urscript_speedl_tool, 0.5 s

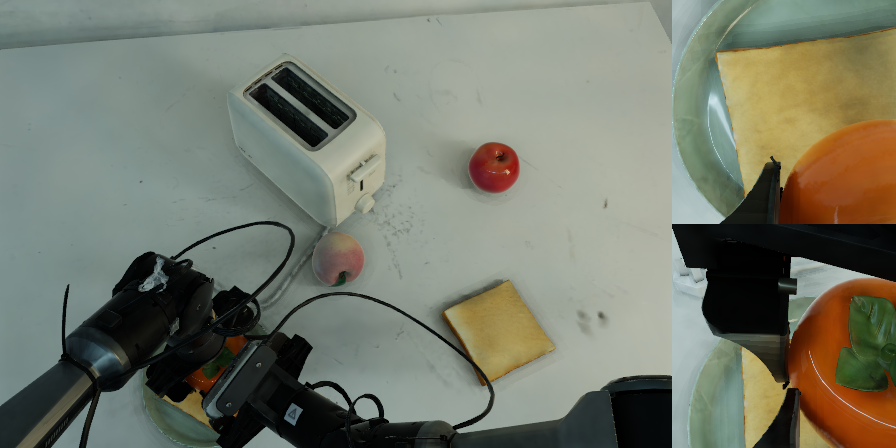R -127 675 144, -68 55 48, 58 -1 82, 75. L -157 685 164, -2 100 -2, 60 3 80, 80. Camera 767, 0 89 45, 100 0 0

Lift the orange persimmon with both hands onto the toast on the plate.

speedl(in_tool([-0.014, -0.020, 0.037, 0.03, 0.01, 0.00]), a=5) # right
rq_move(75) # right
speedl(in_tool([0.022, -0.021, 0.031, -0.01, -0.01, -0.04]), a=5) # left
rq_move(63) # left
